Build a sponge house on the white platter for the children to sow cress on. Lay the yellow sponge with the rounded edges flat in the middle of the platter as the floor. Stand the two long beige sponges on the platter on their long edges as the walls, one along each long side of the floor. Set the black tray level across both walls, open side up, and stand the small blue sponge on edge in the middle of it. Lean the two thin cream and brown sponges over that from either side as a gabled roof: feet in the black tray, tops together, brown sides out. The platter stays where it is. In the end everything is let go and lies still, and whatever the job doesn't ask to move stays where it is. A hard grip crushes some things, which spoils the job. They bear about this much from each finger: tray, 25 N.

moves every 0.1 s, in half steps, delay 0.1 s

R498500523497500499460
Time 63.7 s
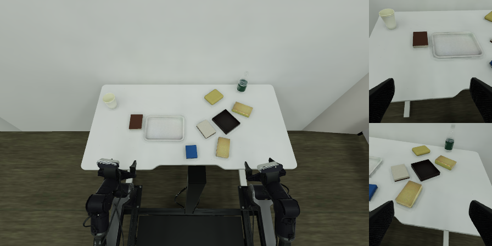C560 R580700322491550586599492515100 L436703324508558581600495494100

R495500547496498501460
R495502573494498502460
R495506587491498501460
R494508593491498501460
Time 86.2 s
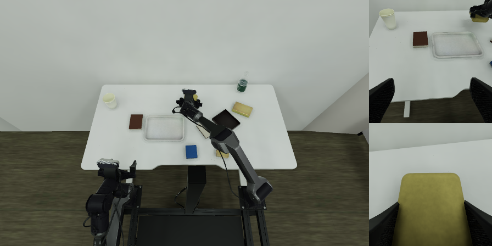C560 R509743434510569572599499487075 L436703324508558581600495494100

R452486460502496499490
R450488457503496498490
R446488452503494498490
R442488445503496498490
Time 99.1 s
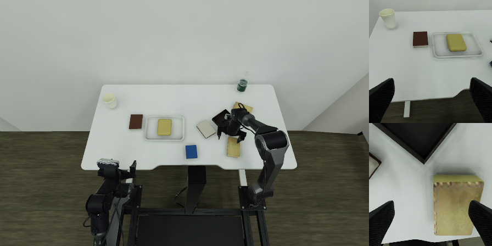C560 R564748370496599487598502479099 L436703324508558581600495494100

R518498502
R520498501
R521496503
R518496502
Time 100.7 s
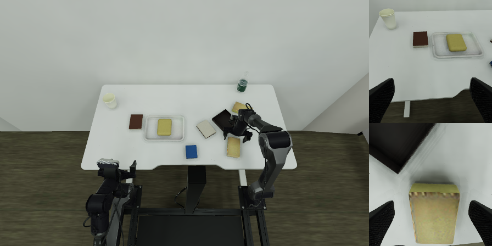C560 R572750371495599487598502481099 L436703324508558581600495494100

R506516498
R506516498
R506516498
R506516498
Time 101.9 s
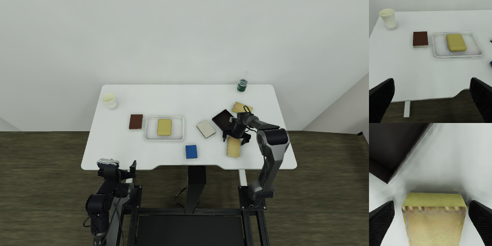C560 R573757371496599488598502481099 L436703324508558581600495494100

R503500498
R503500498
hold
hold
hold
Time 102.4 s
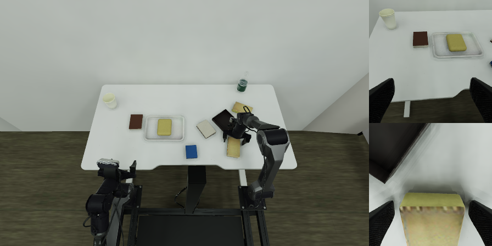C560 R573757370496599487598501482099 L436703324508558581600495494100

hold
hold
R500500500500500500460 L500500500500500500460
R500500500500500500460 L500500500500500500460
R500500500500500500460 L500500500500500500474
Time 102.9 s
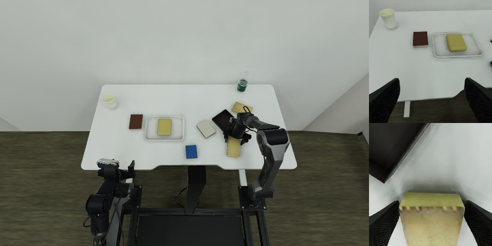C560 R573757370497599487598501482077 L436703324508558581600495494076

R500500500500500500460 L500500500500500500493
R500500500500500500460
R500500500500500500460
R500500500500500500460
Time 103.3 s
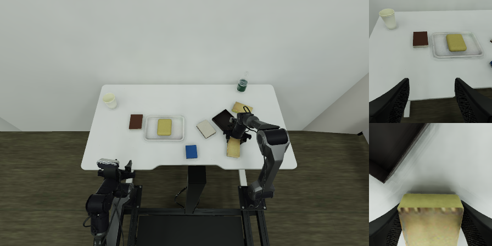C560 R573757370497599487598501482066 L436703324508558581600495494060

R501478502 L513502508495504496500
R501458502 L525504517491510489500
R495442503501498502490 L547508531482516481500
R491432504502498503490 L565510543476522475500
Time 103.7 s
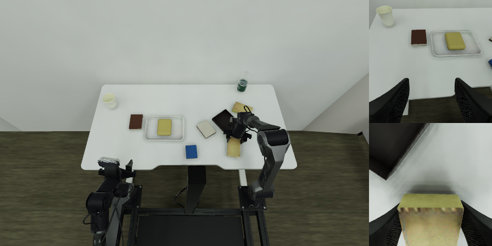C560 R573754370497599487598501482066 L437704325511560579599492492060

R471438503505498511490 L578512549473524470500
R452446500506498520490 L582512549473526470500
R455464501505500518490 L560506532483518478500
R438468500507500524490 L560504532484516479500
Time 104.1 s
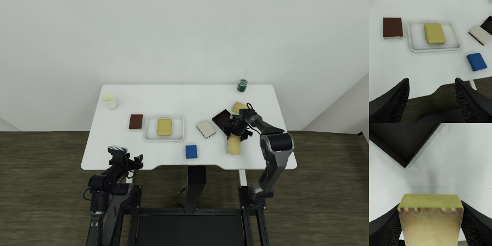C560 R570746370492599490598506483066 L449707332530569566595476482060

R422468499508498531490 L566506535480516477500
R431470498509498528490 L560504532482512481500
R428474497509498528490 L563502533482510481500
R424474498510498529490 L569502536482510481500
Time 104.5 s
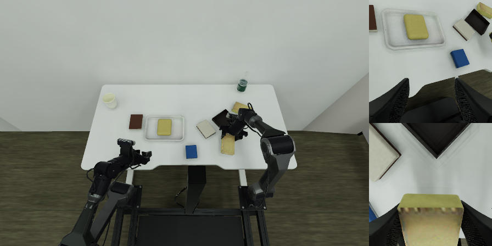C560 R561742369479598492597519485066 L458709337543572554590464477060

R427476498509500528490 L567502532482512481500
R426476501510500529490 L576500531483512478500
R426476501510500529490 L582502530481512479500
R423474500510498529490 L588502531481514479500
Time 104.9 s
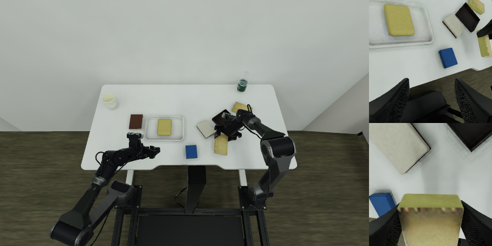C560 R550740368466594495593533486066 L469711342553574543585453477060

R422472501510498529490 L589504530481512479500
R422472501510500529490 L591504529482512481500
R423472500511500531490 L593504528482510481500
R443478501510500522490 L566500521488508486500
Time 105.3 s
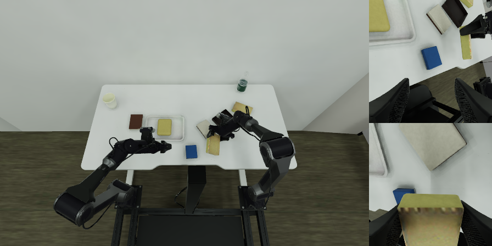C560 R539737368453588498588547489066 L483713346562572529578442478060

R443476501510500522490 L565506519487506487500
R439474502508500523490 L571506517488506486500
R435472500509500525490 L576508517488508486500
R443474501507500522490 L565506515491506489500
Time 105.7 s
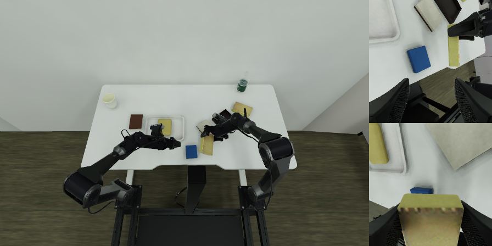C560 R530735367443582501582557491066 L493716349568571521574435481060

R451476501508502519490 L553506511494504492500
R453478502507502517490 L543508510496502493500
R458480502507502517490 L536508507497502495500
R462480501505502516490 L530506506
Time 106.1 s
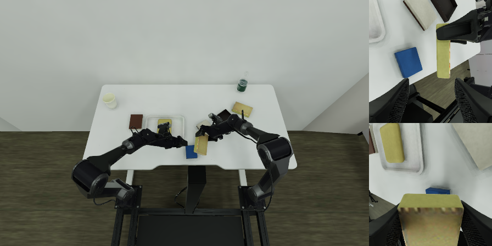C560 R523733367436576504576564493066 L501718351570569516571432482060

R469482501504502514490 L527504504
R472484502505500511490 L524502503
R475486502504500509490 L522502505499502496500
R475486502504500509490 L522502505
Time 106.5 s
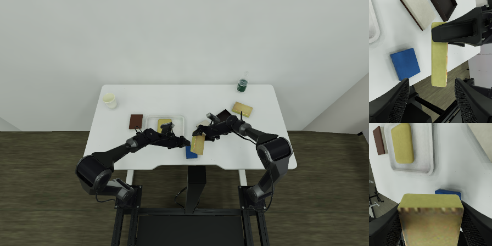C560 R519731367432573506573569495066 L504720352571569516571431483060

R476488499502502511490 L522502505
R481490500501502509490 L518500502
R487492502 L513496501
R491494501 L510494501
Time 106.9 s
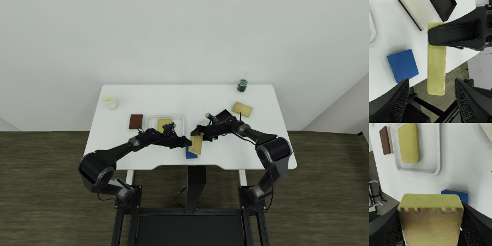C560 R516730367429570507570571495066 L506721352571568515570431483060

R492496503 L510496501
R492496503 L510496501
R492496503 L507496500
R494496502 L507496500
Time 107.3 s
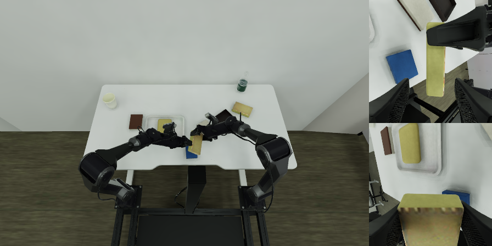C560 R516730367429570507570572495066 L506721353572568515570431483060

R497496502 L504496499
hold
hold
hold
